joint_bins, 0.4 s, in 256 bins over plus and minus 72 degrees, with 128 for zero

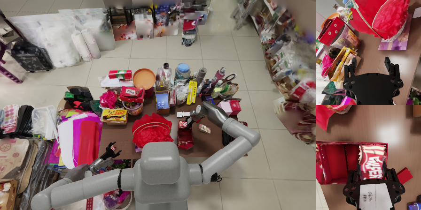R joints -74 122 53 -98 43 25 50, 401 -232 114, 2 33 -94, 99 -12 -1, 50. L joints -50 109 117 -114 4 -46 27, 242 294 150, 70 -66 -27, -65 -43 -62, 69. Camera -99 14 1334, 49 -3 -87, -6 -100 -1

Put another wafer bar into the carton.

118 131 128 138 130 115 124 163 147 132 118 132 65 129 88 255
